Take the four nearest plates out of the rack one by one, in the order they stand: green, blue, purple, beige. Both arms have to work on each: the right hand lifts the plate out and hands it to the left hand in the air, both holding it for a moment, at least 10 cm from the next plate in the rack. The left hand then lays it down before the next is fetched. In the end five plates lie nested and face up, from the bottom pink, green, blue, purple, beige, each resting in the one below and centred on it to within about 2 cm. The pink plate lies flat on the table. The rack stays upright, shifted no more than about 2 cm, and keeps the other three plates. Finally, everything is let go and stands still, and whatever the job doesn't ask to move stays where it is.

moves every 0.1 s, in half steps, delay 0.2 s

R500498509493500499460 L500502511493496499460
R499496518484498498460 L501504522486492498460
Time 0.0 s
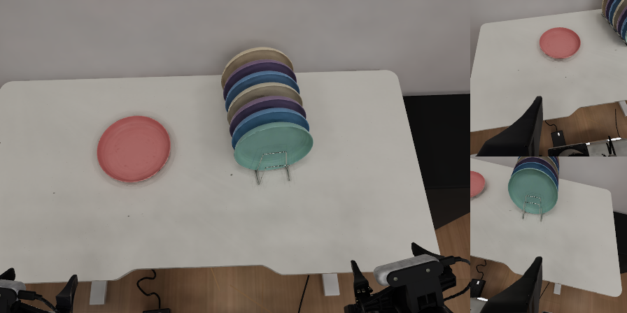C566 R563672285490570570597491523100 L419670280508566575600497491100

R497492558475494493460 L504510559471490489460
R494482596473492488463 L508512593458490479464
R491486633492488482475 L513514623461496471477
R490496651510482478490 L514512640469500465492
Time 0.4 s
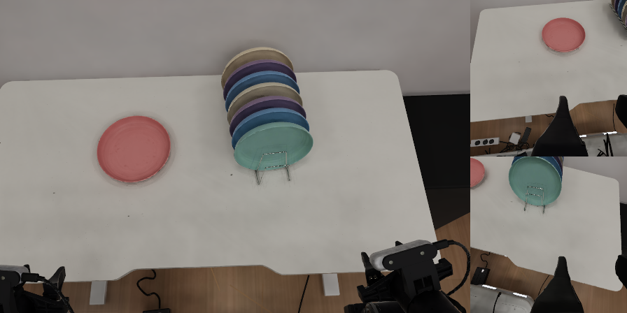C566 R562673289490579561596492526048 L419672284506575566600494497046

R483514656527476473500 L514512651484506463500
R480532653535474471500 L515514653493508464500
R476550639538470472500 L516518655500508470500
R474556629536470478500 L515522653504506474500
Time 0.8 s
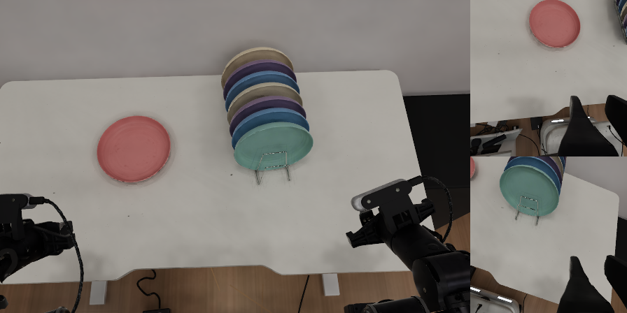C566 R560674312493578562592480535031 L421676305521584550597476500031

R471562618531470482500 L515526640506504480500
R472568611529470487500 L518528625506504484500
R468574606526470499500 L518526590501504488500
R462580602524468509500 L515522563501504493500
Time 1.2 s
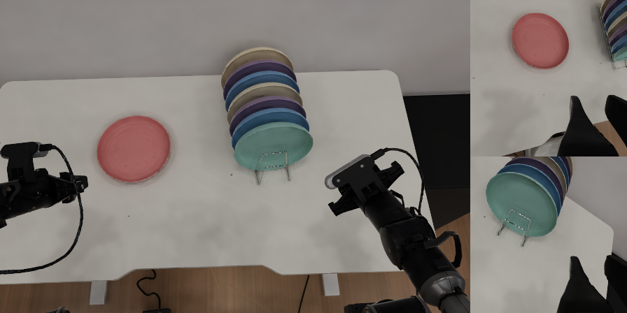C566 R556685333492568573582463544031 L423682328535581547592462497031

R456578594519470518500 L511512535
R458570588519476522500 L506506519
R467542574516482517500 L505500511
R476522554513488510500 L504500509
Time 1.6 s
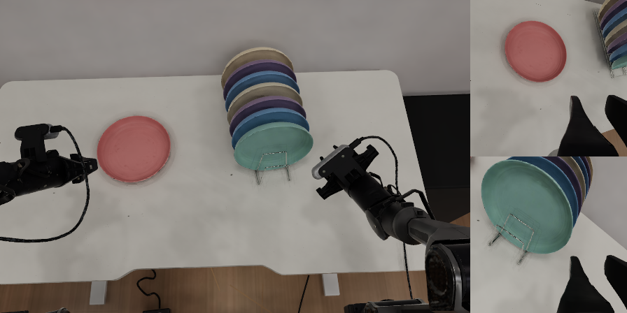C566 R551701348478562575576463553031 L425685337538580547591459496031

R488506532509494505500 L504500509
R495500518505496502500 L504500509
R498496510 L503500507
R498496510 L502500505
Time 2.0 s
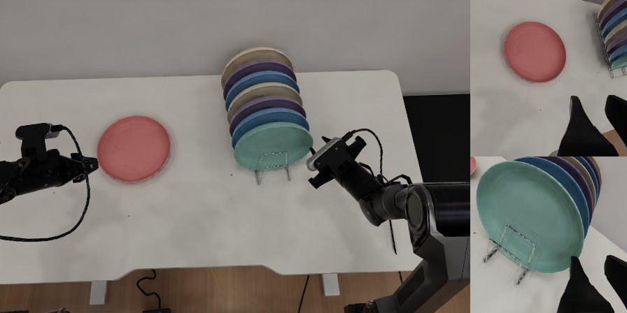C566 R547706356470557577575465556031 L425685337539580547591459495031

R500496509
R500496509
R501496506
R499498503
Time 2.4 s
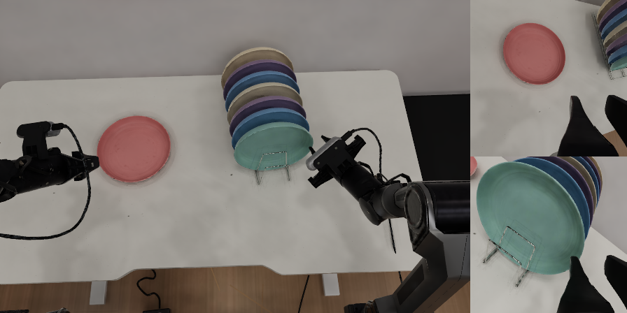C566 R547706356469556577575465556031 L426685338539579547591458495031

hold
hold
hold
R494506516504500500500
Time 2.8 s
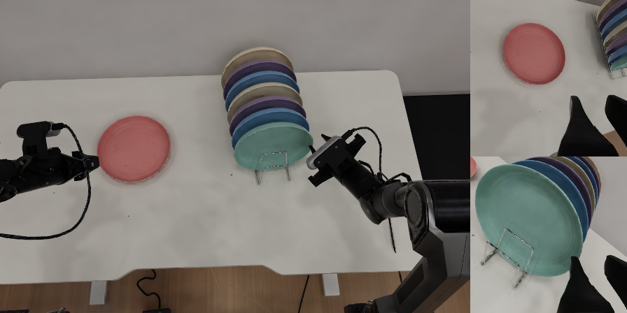C566 R547706357469556577575465556031 L426685338539579547591458495031

R488512532509498500500
R479518546511498500500
R474520555509498500500
R476516545507500501500
R484512533
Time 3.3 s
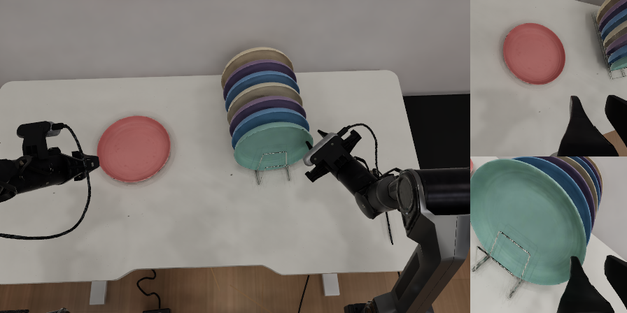C566 R545709362468553579574462556031 L426685338539579547591458495031

R492506517
R495502509
hold
hold
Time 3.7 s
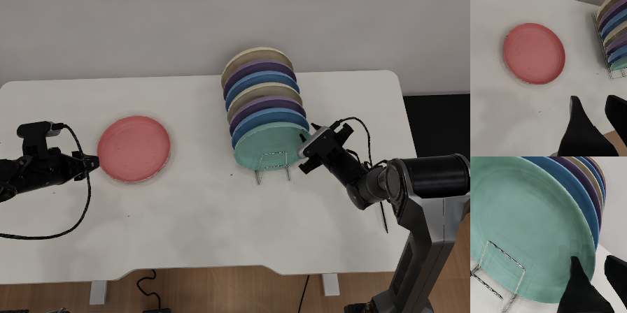C566 R543711367467551580574462555031 L426685338539579547591458495031

hold
hold
hold
hold
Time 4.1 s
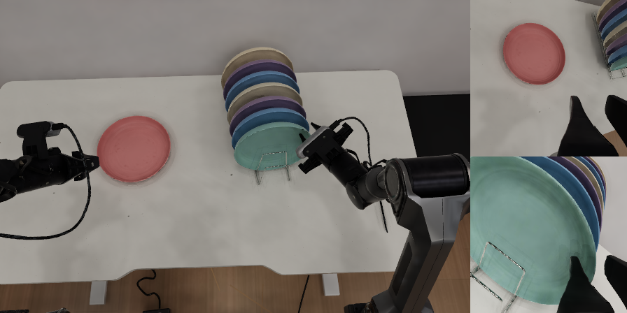C566 R543711367467551580574462555031 L426685338539579547591458495031

hold
hold
R500500500500500500469
R500500500500500500469
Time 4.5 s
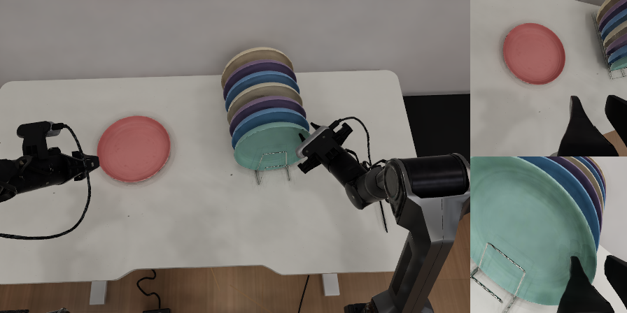C566 R542711367468551580574462555031 L426685338539579547591458495031

R502500499500500500483
hold
hold
hold
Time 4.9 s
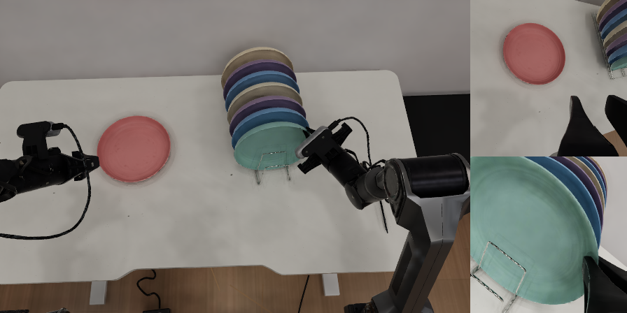C566 R542711367468551580574461555003 L426685338539579547591458495031

R499486498505500502498
R498474495510500502498
R492446497510500502498
R488422499510500502498
R477402502505500502498
R466396502
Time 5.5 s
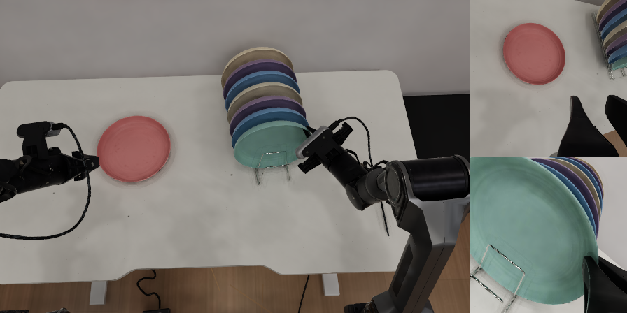C566 R542708367467549581573459554003 L426685338539579547591458495031

R448390505
R435386507
R409400503488502507498
R388416499477502512498
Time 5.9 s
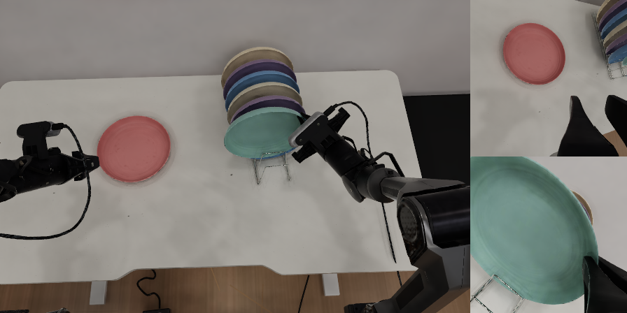C566 R535692368467547581573458554003 L426685338539579547591458495031

R371458489453506516498
R366490478436510519498
R369516466424516516498
R374536457418518512498
